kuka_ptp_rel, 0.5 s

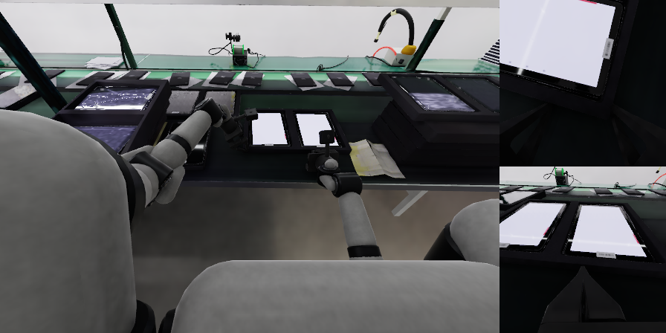R joints 15 7 -1 -123 0 38 -5, 601 -183 15, 92 8 -38, 9 -100 1, 0. L joints -38 14 -25 -68 -21 27 -71, 659 84 20, 16 -48 -86, -97 -25 -4, 90. Torso joints 550. Base. Camera 65 61 500, 69 0 -72, 0 -100 1

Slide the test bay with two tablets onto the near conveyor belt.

R: PTP_REL {A1 -0.04, A2 -0.07, A3 -0.05, A4 -0.11, A5 -0.04, A6 0.10, A7 -0.11}
L: PTP_REL {A1 0.01, A2 -0.03, A3 -0.10, A4 -0.12, A5 0.06, A6 0.06, A7 -0.01}
L: GRIP(89.4)
SET_base({forward 15.8, left -0.1, turn_left -0.04})
